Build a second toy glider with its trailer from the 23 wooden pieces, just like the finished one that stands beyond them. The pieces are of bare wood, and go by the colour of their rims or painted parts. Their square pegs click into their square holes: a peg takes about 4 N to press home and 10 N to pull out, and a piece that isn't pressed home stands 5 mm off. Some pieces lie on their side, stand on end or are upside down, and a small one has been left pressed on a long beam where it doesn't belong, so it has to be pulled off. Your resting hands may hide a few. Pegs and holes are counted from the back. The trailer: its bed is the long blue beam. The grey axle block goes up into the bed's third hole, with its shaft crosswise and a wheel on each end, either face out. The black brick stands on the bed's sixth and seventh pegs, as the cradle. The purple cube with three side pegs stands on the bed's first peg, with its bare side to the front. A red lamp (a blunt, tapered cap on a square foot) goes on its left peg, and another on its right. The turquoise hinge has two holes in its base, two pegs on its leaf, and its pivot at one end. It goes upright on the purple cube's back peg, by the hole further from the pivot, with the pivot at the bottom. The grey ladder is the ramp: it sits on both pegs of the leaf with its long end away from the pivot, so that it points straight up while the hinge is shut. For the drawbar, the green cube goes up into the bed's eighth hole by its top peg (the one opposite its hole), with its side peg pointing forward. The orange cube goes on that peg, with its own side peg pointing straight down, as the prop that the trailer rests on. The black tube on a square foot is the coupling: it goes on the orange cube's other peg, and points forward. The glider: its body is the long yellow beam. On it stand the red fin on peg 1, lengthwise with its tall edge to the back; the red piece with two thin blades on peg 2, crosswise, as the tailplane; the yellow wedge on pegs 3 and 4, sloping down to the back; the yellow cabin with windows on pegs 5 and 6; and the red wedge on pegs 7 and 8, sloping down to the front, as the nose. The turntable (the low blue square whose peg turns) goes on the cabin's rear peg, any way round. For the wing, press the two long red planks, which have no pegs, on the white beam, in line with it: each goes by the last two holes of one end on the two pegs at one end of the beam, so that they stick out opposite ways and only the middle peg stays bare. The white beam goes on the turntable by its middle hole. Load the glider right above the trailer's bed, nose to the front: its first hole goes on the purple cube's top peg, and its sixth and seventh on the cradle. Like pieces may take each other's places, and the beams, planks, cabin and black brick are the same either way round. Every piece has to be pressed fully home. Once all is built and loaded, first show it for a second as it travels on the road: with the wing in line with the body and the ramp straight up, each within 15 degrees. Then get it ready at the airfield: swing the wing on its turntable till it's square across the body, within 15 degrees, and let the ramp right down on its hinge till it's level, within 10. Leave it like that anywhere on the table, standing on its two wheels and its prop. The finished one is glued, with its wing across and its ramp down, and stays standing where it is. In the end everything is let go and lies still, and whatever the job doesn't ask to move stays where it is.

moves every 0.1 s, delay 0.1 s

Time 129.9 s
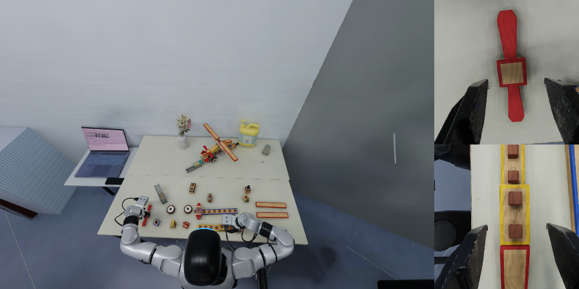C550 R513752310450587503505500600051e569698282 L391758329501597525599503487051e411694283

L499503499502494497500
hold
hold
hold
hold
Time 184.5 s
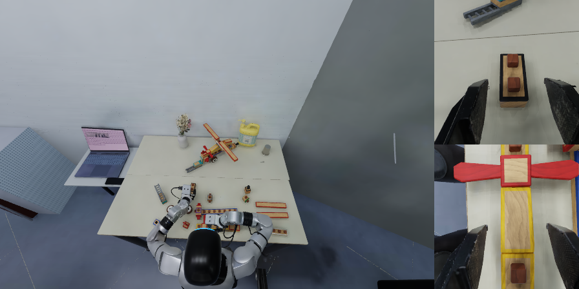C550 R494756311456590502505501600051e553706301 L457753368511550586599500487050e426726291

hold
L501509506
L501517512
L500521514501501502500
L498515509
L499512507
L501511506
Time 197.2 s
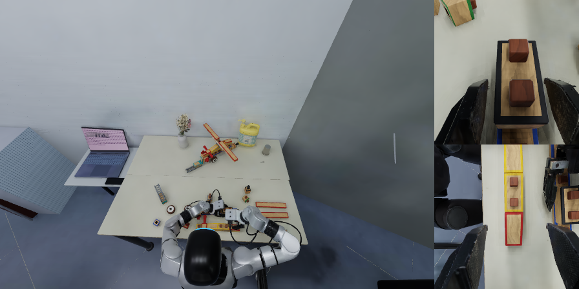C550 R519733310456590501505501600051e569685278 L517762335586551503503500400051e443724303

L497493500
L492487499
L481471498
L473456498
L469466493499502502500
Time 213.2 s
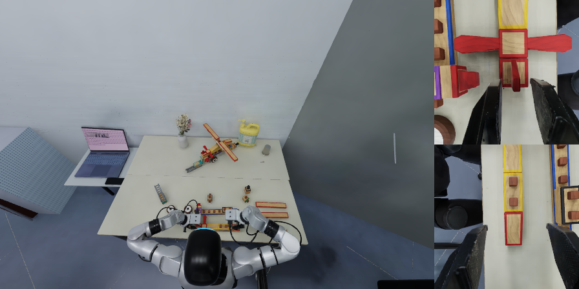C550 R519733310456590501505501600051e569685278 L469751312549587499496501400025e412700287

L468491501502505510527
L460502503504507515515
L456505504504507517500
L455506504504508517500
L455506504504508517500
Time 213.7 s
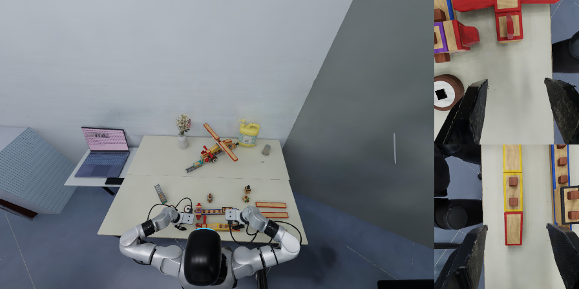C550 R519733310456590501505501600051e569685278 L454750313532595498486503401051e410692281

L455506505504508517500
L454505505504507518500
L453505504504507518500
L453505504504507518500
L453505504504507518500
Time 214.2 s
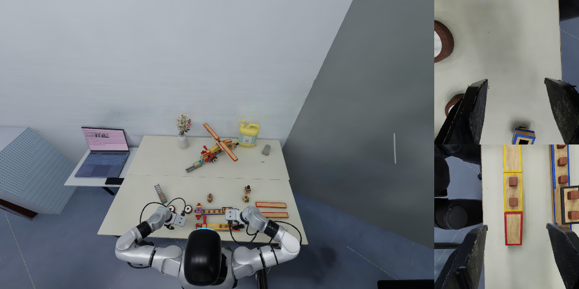C550 R519733310456590501505501600051e569685278 L436753315510600502474505404051e410689277

L453504504504507518500
L466502502502504513500
L469501502502504512500
L471502503502504511500
L468502502502504512500
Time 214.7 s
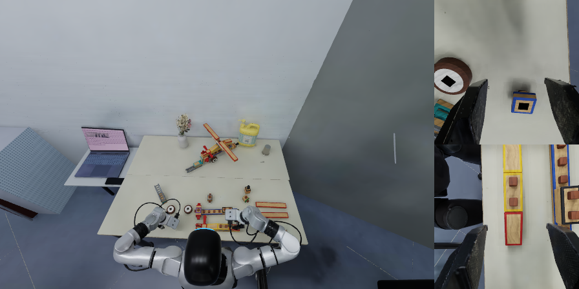C550 R519733310456590501505501600051e569685278 L423754316492600506464503407051e410687275

L477500502502502508500
L479500502502502508500
L481500502502502507500
L480500501502501507500
L482499501502501506500
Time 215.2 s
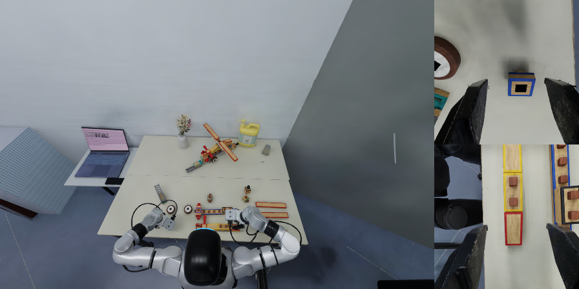C550 R519733310456590501505501600051e569685278 L417755317484598509460502409051e410687274

L483499501501501506500
L484499501501501506500
L484499501501500506500
L485500500501500506500
L487499500501500505500
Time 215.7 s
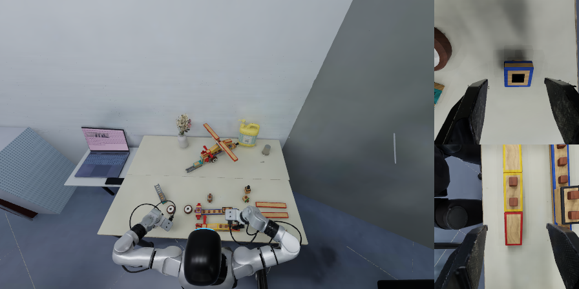C550 R519733310456590501505501600051e569685278 L413756318479597511458501409051e410687274

L490498500501500503500
L492498500
L492498500
L493498500
L493498500
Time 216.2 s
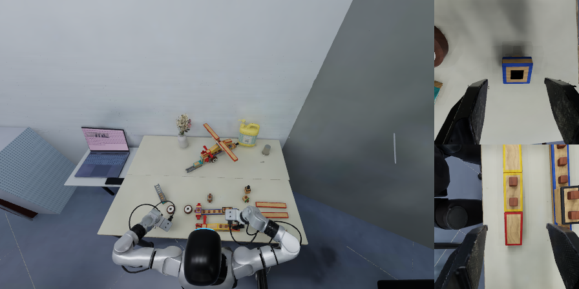C550 R519733310456590501505501600051e569685278 L412756318478597512457501410051e410687274

L495499500
L496499500
L498499500
hold
hold
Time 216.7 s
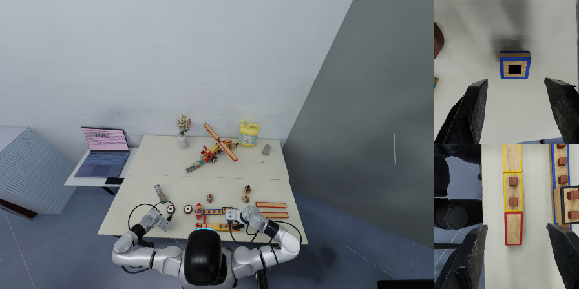C550 R519733310456590501505501600051e569685278 L410755318477597512458501409051e410687274

hold
L499506501
L498511501
L498514501
L499513501
L499511502
L499510501
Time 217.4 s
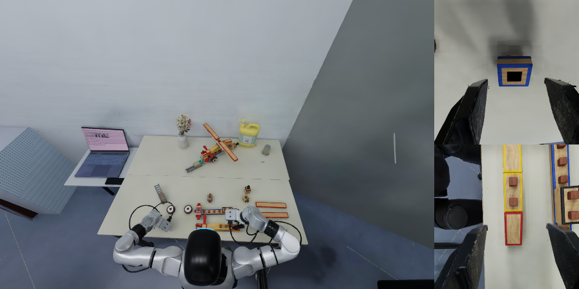C550 R519733310456590501505501600051e569685278 L409760318476596512458501409051e409689275

L499510501
L500508501
L501507501
L501506501
L501505500
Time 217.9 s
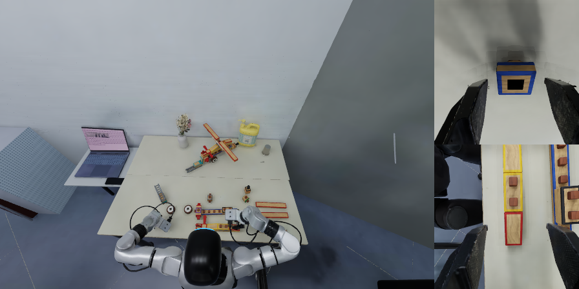C550 R519733310456590501505501600051e569685278 L409763318476596512458501409051e409691276

L501503500
L501502500499500500460
L502502500499500500460
L502501500500500500463
L502501500500500500471
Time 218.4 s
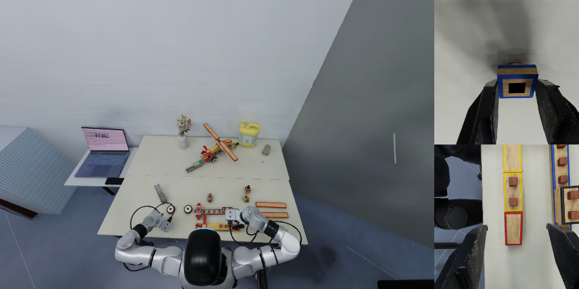C550 R519733310456590501505501600051e569685278 L409763318476596512458500409030e409691276

L502501500500500500471
L501501500500500499471
hold
hold
hold
hold
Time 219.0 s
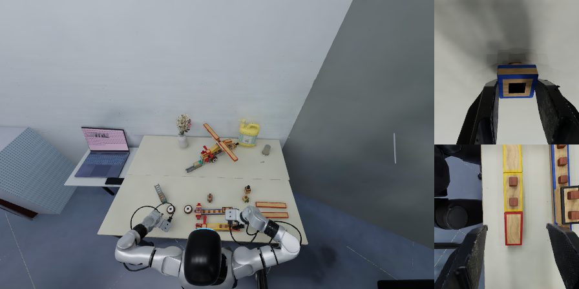C550 R519733310456590501505501600051e569685278 L408763318475596512458500409030e409691276

R497498506497503507500 L500495500
R493495511494506514500 L499489500500499501490
R490493515492507519500 L499479499
R488491515491507521500 L499471500
R488491515491507521500 L513472505503499492490
R488490515491507521500 L528478510506500484490
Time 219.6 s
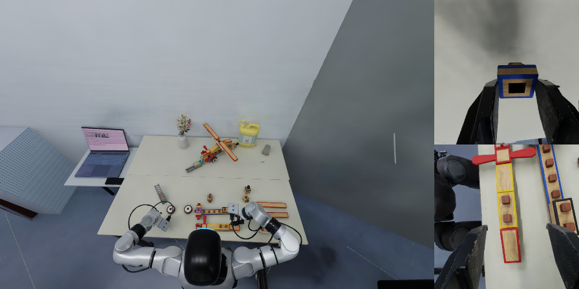C550 R516731316436577498513513598051e569688279 L409755319476596512458501409030e409687274

R488489515491507521500 L537482513508500479490
R489489516491507522500 L539482515509501478490
R489489516491507522500 L540481516508501478490
R489488516492507522500 L540480516508500478490
R489487516492507521500 L539479516508500478490
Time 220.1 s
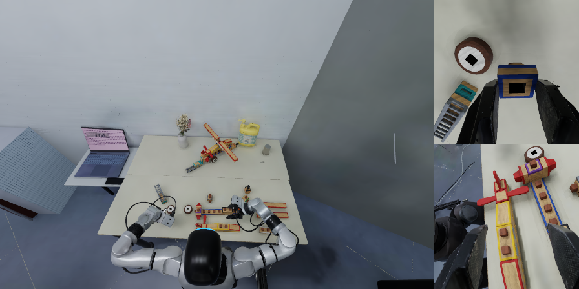C550 R511729323415553498517531594051e569694282 L425749323507598521461522411030e410684272

R490487516492507521500 L538479516509500478490
R490487516491507521500 L538479516509500478490
R490486516492508522500 L538479516509500478490
R490485517492508522500 L539478517509500477490
R490484517492508522500 L541478517509500477490
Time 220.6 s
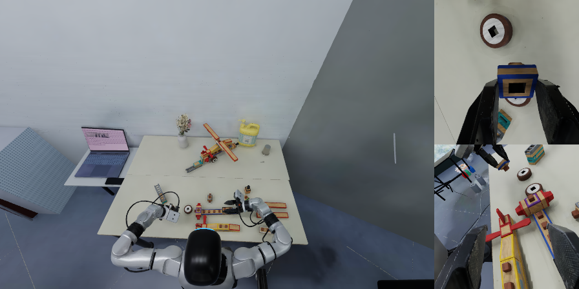C550 R507726329403525504516549586051e567701286 L441742328537588530470542414030e410685273

R490484518492507522500 L540477517509500477490
R491484517492507522500 L540476517509500477490
R491484517493508522500 L541476516509501477490
R492484517493508522500 L540476516509501477490
R492484518493508522500 L539475516509501477490
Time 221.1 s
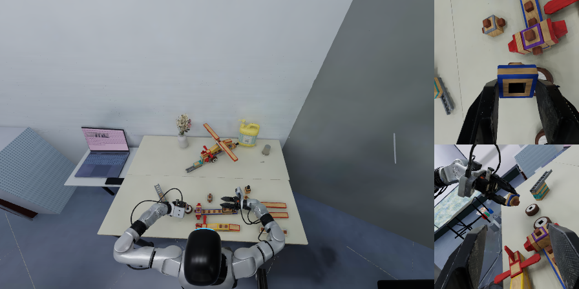C550 R503723336401495513507563577051e563710288 L458734334562568538487558419030e410689277

R492484518492508522500e487525503 L539475516509500477490
R492485518492508521500e485526501 L538475516509500477490
R493483518492507521500 L536475515509500478490
R497485513496505514500 L536475515509500478490e503527515
R499490506499502507500 L535475516509500478490e506530516
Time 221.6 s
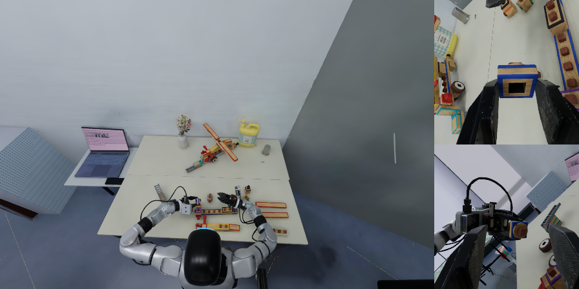C550 R500719343409469526496572569051e558719289 L475727339581540542506566425030e411696283

R500493501 L532474516509499479490
R499493500e496508497 L526474515510499483490
R499493499e495509497 L521479511508500486490
R499494499 L513484508506500491490
R500495500 L511485506505500493490
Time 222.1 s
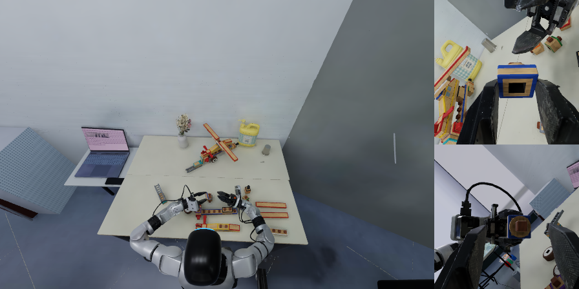C550 R500718344409468528496572569051e556722289 L487721343588516545524567430030e414707289

R498497499 L511486506505500493490
R498498499 L512486505505501492490
L509487505504500494490
L508487504504500494490
Re497507497 L509488503503500495490
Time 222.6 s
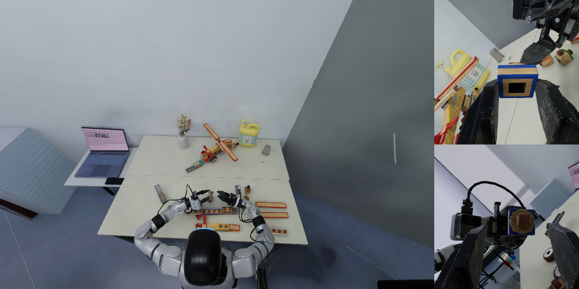C550 R500717344409467526495571570051e556722289 L491718345589507546530567432030e417710291

Re496507497 L509489503503501495490
L508488503504501495490
L506490503503500496490
L503491501503500497490
L502492500
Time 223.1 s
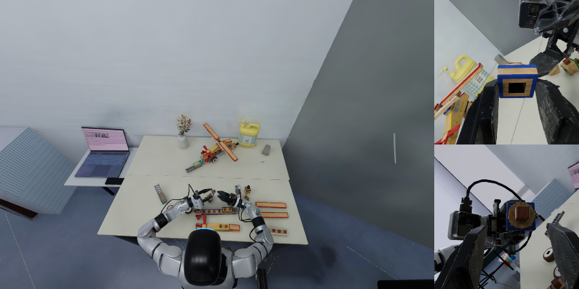C550 R500718344409467526495571570051e555723288 L493717346589502546533567434030e419712293

L502493499
L502493499
L502493499
L502493499
L501494500
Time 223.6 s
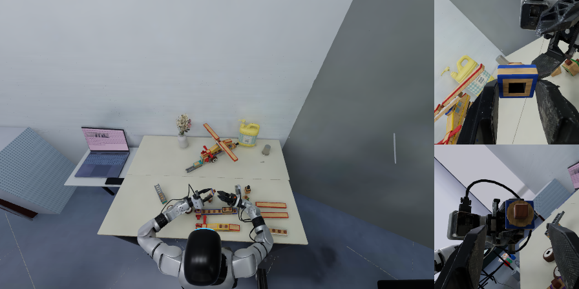C550 R500718344409467526495571570051e555723288 L493716346589501546533568434030e419712293

L501496500
L500498500
hold
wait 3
R494499501
R489497501
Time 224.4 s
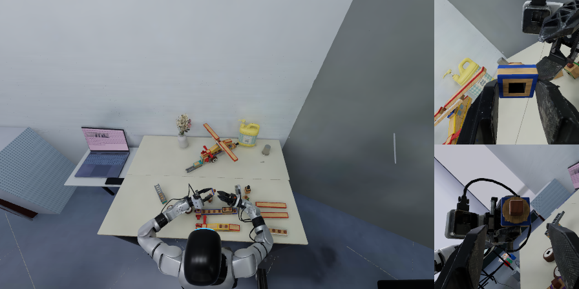C550 R499718344409467527495571570051e555724289 L494715346589500546534568435030e419712293

R486496501
R490495501
R491495501
R492495501
R491494501
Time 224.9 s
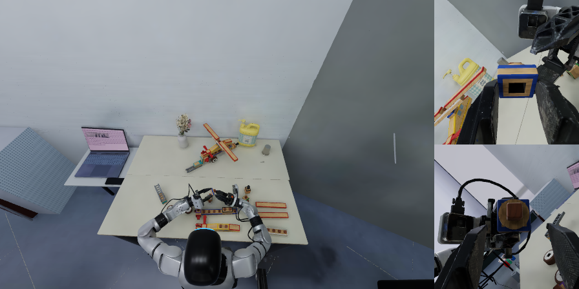C550 R495717345409468527495572569051e553724289 L494715346589500546534568435030e419712293

R491494501500499501500
R492495501
R493495501
R494495501
R496496500
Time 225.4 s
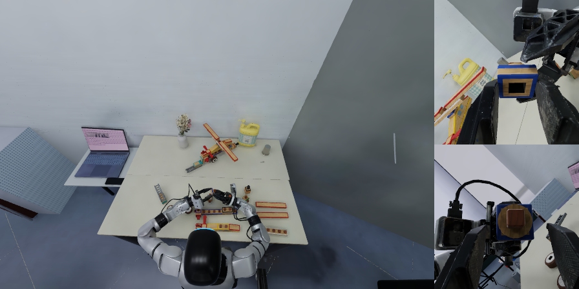C550 R493716345409468527495572569051e552725291 L494715346589500546534568435030e419712293

R497497500e495503501
R498497499501499501460e496503500
R499497500501499500460
R501499500501500499462
R500500500500500499470
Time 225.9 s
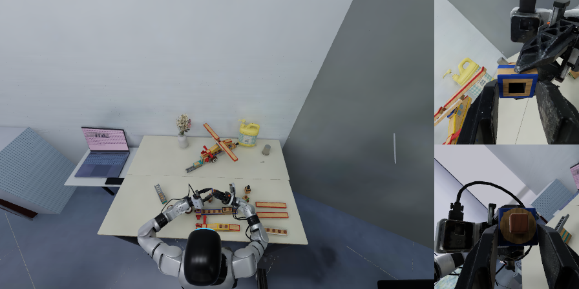C550 R492715345409467526494572569030e551726291 L494715346589500546534568435030e419712293

R500499500500500500470
R500500500500500500470
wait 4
L500500500500500500521
L500500500500500500521
L500500500500500500518
hold
